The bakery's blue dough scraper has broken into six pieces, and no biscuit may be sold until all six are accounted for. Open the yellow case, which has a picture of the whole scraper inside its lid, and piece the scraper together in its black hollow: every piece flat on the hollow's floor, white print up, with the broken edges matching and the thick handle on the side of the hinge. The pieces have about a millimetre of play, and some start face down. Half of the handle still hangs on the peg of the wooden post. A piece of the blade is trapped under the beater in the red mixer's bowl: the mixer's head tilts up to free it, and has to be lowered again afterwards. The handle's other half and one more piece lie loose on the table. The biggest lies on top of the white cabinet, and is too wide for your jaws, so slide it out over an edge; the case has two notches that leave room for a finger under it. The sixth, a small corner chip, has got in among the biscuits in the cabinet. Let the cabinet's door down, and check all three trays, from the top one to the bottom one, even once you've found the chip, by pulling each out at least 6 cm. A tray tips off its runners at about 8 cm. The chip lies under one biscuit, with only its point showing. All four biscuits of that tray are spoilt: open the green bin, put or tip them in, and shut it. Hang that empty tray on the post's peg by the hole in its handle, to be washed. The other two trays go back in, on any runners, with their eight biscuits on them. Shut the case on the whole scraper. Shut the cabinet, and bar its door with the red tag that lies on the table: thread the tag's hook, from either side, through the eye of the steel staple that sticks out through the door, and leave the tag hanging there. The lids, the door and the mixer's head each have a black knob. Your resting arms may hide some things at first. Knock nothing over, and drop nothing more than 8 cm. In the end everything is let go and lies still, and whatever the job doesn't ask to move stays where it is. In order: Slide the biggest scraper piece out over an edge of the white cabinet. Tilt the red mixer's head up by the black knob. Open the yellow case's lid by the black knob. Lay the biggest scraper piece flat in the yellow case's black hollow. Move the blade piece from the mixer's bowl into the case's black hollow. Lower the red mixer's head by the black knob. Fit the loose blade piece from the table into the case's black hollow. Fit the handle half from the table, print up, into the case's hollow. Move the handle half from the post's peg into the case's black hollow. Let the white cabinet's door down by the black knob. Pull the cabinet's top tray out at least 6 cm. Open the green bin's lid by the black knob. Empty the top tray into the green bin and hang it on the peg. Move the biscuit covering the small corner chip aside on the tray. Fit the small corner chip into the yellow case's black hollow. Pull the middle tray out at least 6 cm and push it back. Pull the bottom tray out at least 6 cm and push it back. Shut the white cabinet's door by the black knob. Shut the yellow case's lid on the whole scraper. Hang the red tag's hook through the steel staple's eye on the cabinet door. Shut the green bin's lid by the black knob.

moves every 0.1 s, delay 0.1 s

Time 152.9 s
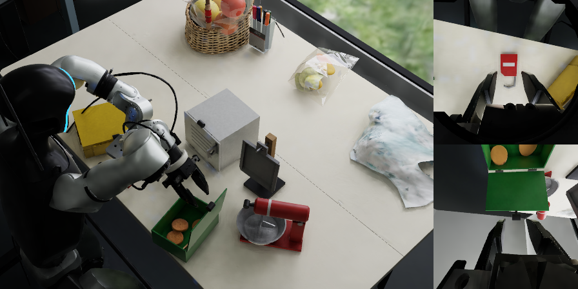C549 R495754428554576464555502584036e471695412 L450792478474594476424495564043e419731505

R503499501
R502499501
hold
hold
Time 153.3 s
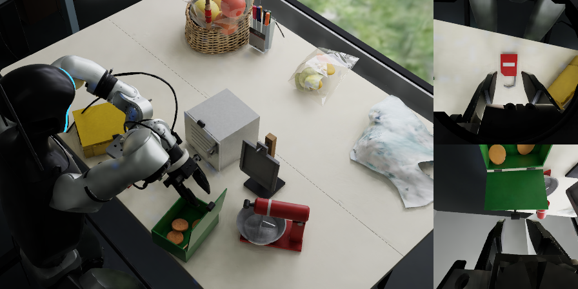C549 R495753428554576464556500583036e471695412 L450792478474594476424495564043e419731505

hold
R505504497 L499505499
R509509494 L498511497
R512511493 L496515497
R512511494 L494517497
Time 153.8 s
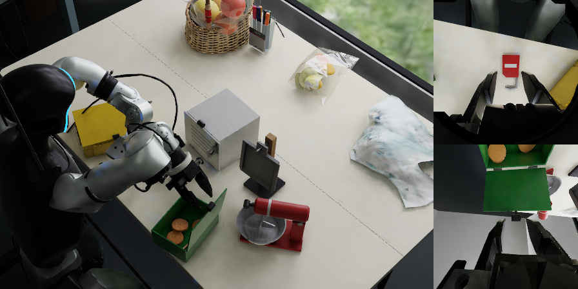C549 R497756426553576463556501583036e472696412 L450794477475594475423497564043e419732505

R509507497 L495512499
R505503499 L496508500
R503500500 L497505501
L497505501
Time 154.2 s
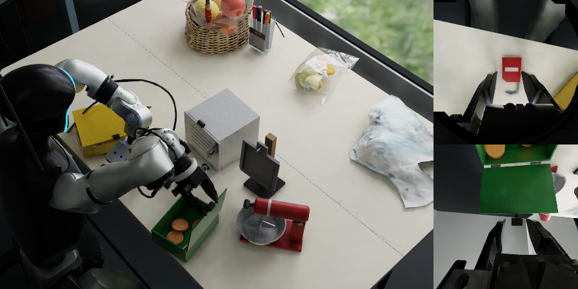C549 R499758425553576463556501583036e473697411 L449796476476594476423497564043e420733505

L497504501
L497504502
R501500501500499500472 L496503502500499501478
R500500501500499500472 L496503502500499501478
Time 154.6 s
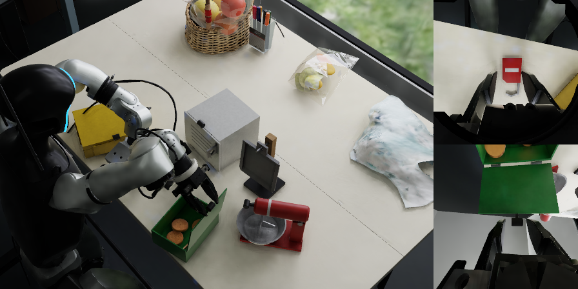C549 R500758425553576463556501583024e473697410 L449797476475594476423496564034e420734505

R500499501500500500485 L498502501501500501488
R500500500500500500491 L498502501501500501489
R500500501500500500491 L498502501501500501489
R500500501500500500491 L498502501500500501489
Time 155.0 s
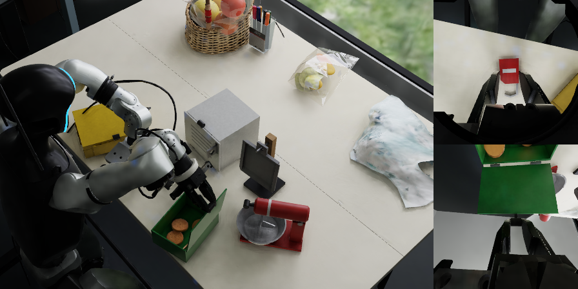C549 R500758425553576463556501583018e473697410 L449797476475594476423496564033e420734505

L498502501
L498502501
R492499506502500502490 L498502500
R484498511503500505490 L498502500
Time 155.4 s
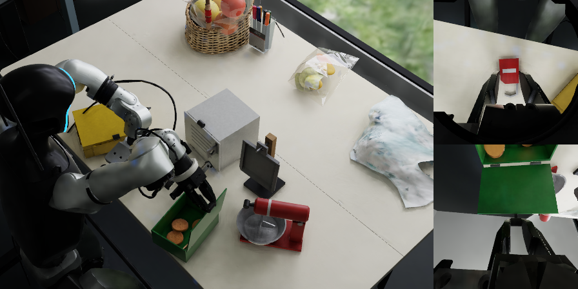C549 R499758426553577464556501583018e473697411 L449797476475594476423496564033e420734505

R474500517506500508490 L498502500
R468502521507500510490 L498501500
R465508523509499513490 L498502500
R465512522511499516490 L498502500
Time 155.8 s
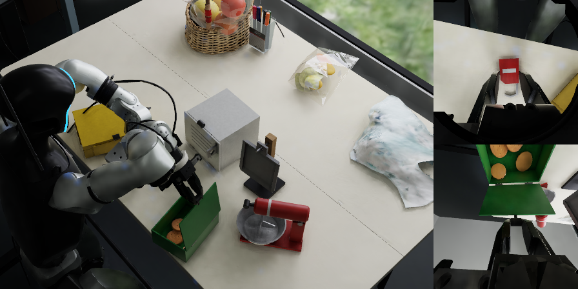C549 R490758432544585470556501583018e474699412 L449797476475594476424496564033e420734505

R468517521515499522490 L498502501
R470520520517499526490 L498502500
R472524518519499528490 L498502500
R474525517519499528490 L498502500
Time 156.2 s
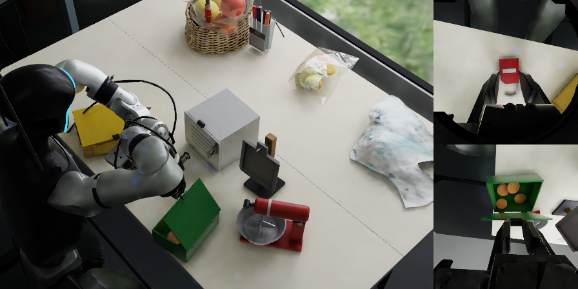C549 R479766439518598488555500583018e478706409 L449797476475594476424496564033e420734505

R477529515515499523490 L498502500
R479531515512498517490 L498502500
R484529512508499511490 L498502500
R488526508507499509490 L498502500
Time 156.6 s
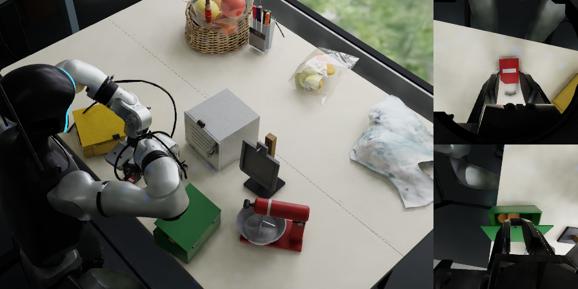C549 R473777444495600503556500583018e481714404 L449797476475594476424496564033e420734505

R492523506506499507490 L498502500
R493522504506498507490 L498502500
R495514503503498505490 L498502500
R496506502502498503490 L498501500
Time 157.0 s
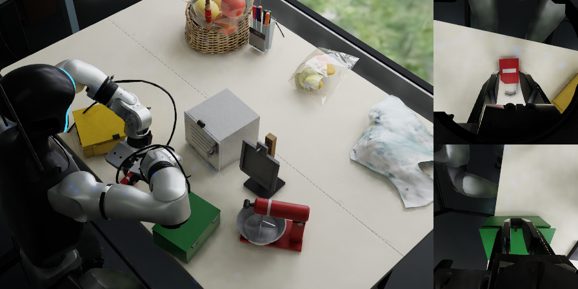C549 R471785445488599509557500582018e482719404 L449797476475594476424496564033e420734505

R496501502 L498502500
R496500501 L498502500
R496499501 L498502501
R496499501 L498502500
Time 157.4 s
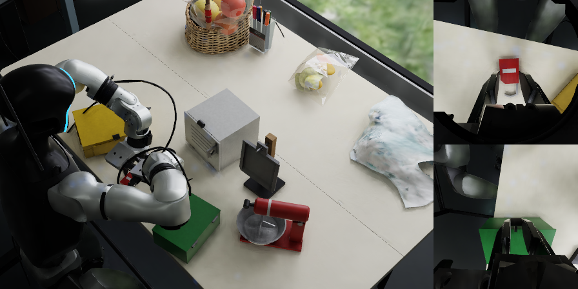C549 R471785445488599509556500583018e482719404 L449797476475594476424496564033e420734505

R496499500 L498502500
R496499501 L498502500
R497500501 L498502500
R499500500 L498502500
L498501500
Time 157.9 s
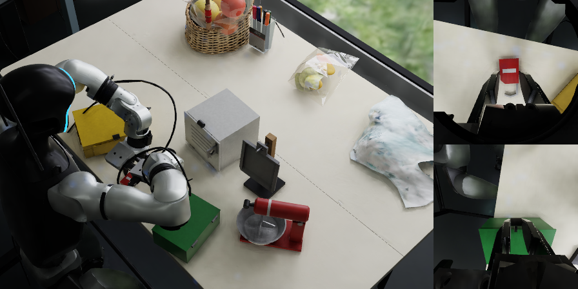C549 R471785445487599509556500583018e482719404 L449797476475594476424496564033e420734505

R499500500500500500519 L498501500
R499500500500500500519 L498502500
R500500500500500500514 L498502501
L498502501
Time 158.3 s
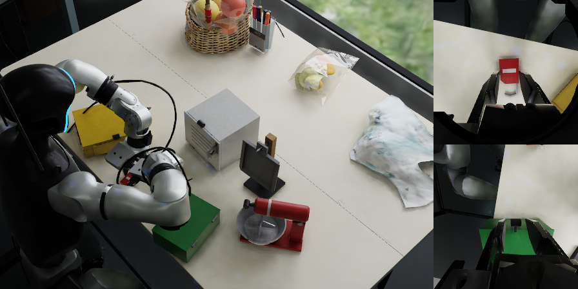C549 R471785445487599510556499583036e482719403 L449797476475594476424496564033e420733505

R507490493500501501500 L504490501503500498490
R512479487501501502500 L510478503506501495490
R524477474503500505500 L528476504513504487490
R531482464505498508500 L543481504518506481490
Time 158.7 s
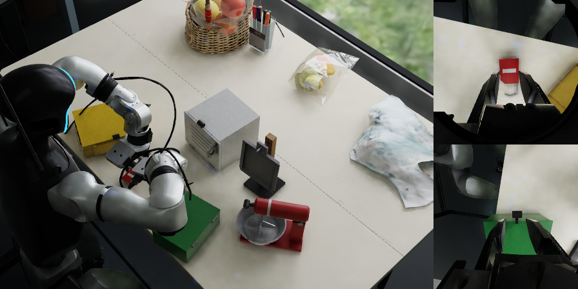C549 R474779441483598512557500582036e479718396 L452792477480597483424495565033e421730504

R538485457506498509540 L552487506522507477490
R538486456506496510540 L554487509523506475490
R525491472504497507532 L555487510524506474490
R512496487502498503513 L555486511524506474490
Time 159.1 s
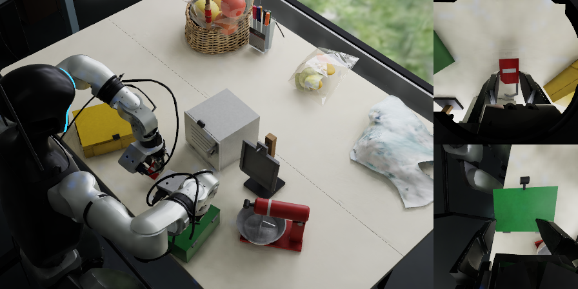C549 R487775427473595518556500583078e473717386 L469788478507599511430497572033e427726498

R502499497 L555486511524506475490e517503481
L556484512524506474490e517506480
L549485507519504479490
L541487502514502484490
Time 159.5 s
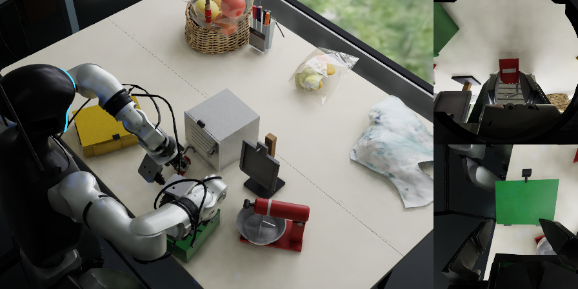C549 R487774427472594519555500584081e473717385 L486786478534588534436495577033e433727492

L525490502508500491490
L514491505504499495490
L506493506502499497490
L504494503
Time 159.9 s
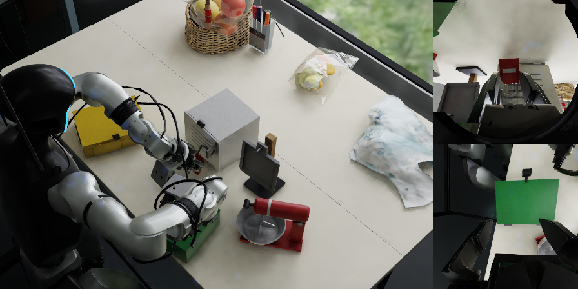C549 R487774426472594519555500583081e473717385 L491785478540583538436495577033e436728487

L504494502
L504495502
L503496502
L502497502
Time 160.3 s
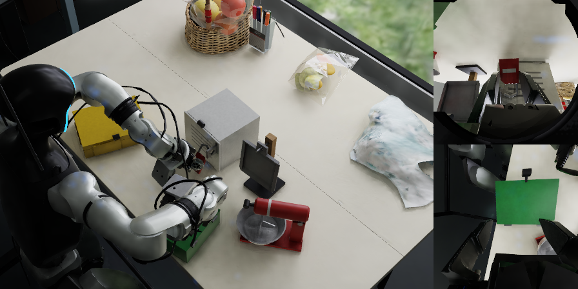C549 R487774426472594519555500583081e473717385 L492784478541583539436495577033e436728487

L501498501
hold
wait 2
L500500499502502501490
L499500498503503502490
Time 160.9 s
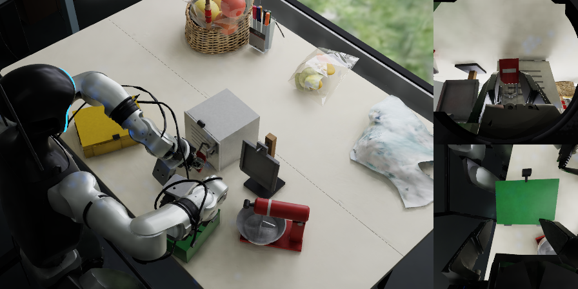C549 R487774426472594519555500583081e473717385 L492784479541582539437495577033e436728487

L499501499503503502490
L499502500503502502490
L499502500
hold
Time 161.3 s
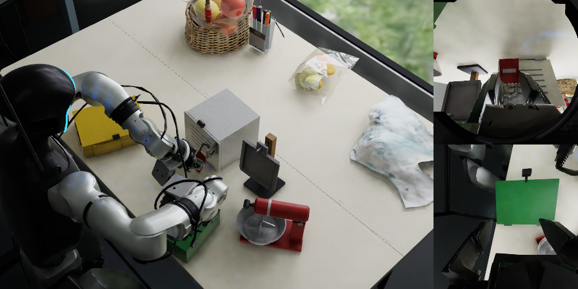C549 R487774426472594519555500583081e473717385 L492784478541582540439492579033e436727486

L501502498
L503502495
L505502493
L505502493
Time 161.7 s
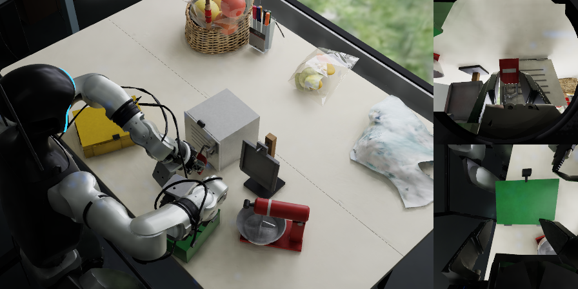C549 R487774426472594519555500583081e473717385 L493784476542581541440491579033e437728485

L504504494
L503505495
L501505497
L499505499
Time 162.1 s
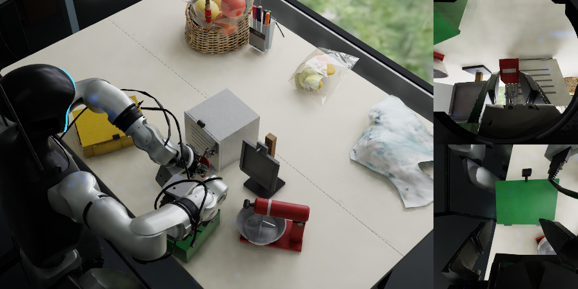C549 R487774426472594519555500583081e473717385 L495784475542581541440491579033e438729482

L498504500
L497504499
L497504499
L497504499
L498503499
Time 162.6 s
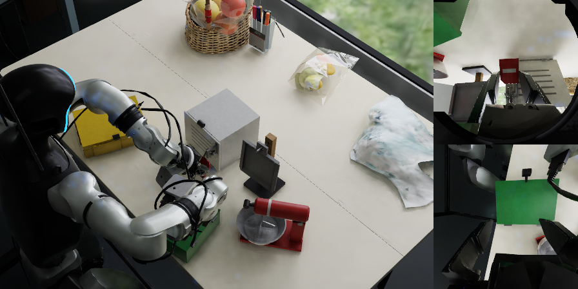C549 R487774426472594519555500583081e473717385 L495785475542581541439491579033e438729482

L499502500
hold
hold
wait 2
L500500500500500500519
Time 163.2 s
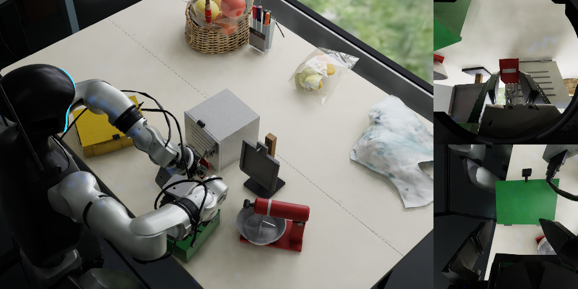C549 R487774426472594519555500583081e473717385 L494785475541581541439491579033e438729482

L500500500500500501519
L500500500500500500513
hold
hold
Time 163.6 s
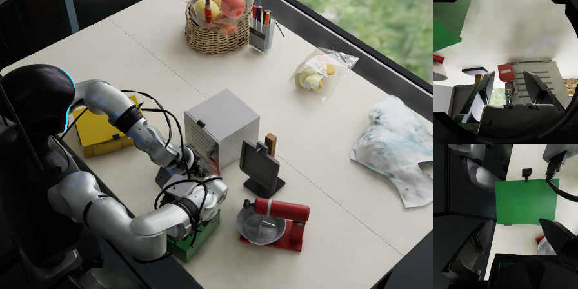C549 R487774426472594519555500583081e473717385 L494785474541582541439491579051e438729482

hold
hold
hold
hold
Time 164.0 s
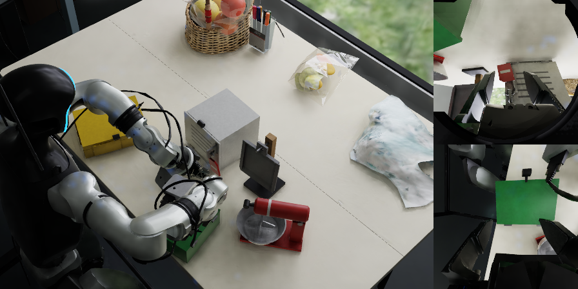C549 R487774426472594519555500583081e473717385 L494785474541582541439491579051e438728483

L495489495
L489479490
L483464483499500500531
L479456478499501500531
L485469482498501501518
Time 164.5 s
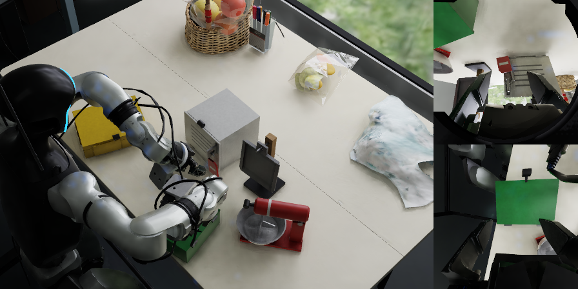C549 R487774426472594519555500583081e473717385 L490774471541581542439490578079e437724484

L492487488
L498498495
L500498496
L500498497
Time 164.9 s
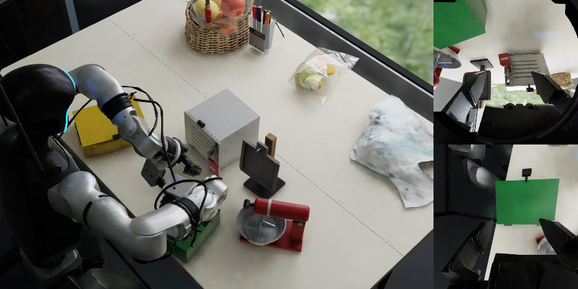C549 R487774426472594519555500583081e473717385 L487771469540582541439491579081e436720485

L500498498
hold
hold
hold
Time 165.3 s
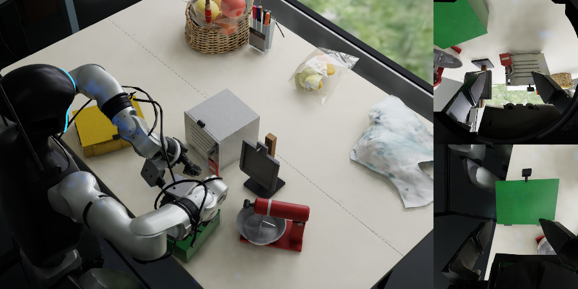C549 R487774426472594519555500583081e473717385 L487771469541582540439491579081e436720485

hold
hold
hold
hold
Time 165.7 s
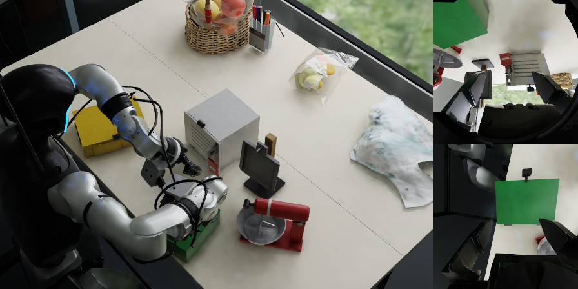C549 R487774426472594519555500583081e473717385 L487771468541582540440491579081e436720485

hold
hold
hold
hold
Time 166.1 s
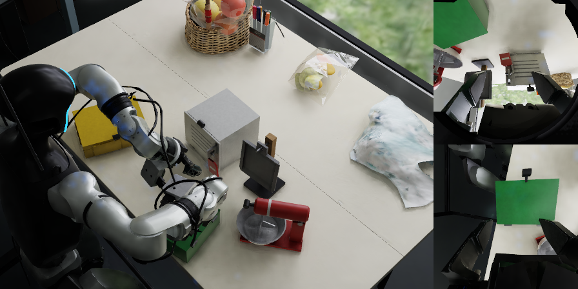C549 R487774426472594519555500583081e473717385 L487771468541582540440491579081e436720485

hold
hold
hold
hold
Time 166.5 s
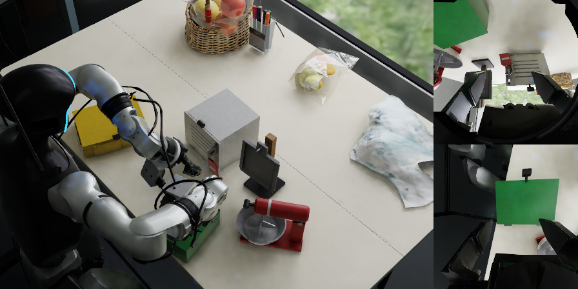C549 R487774426472594519555500583081e473717385 L487771468541582540440491579081e436720485

done
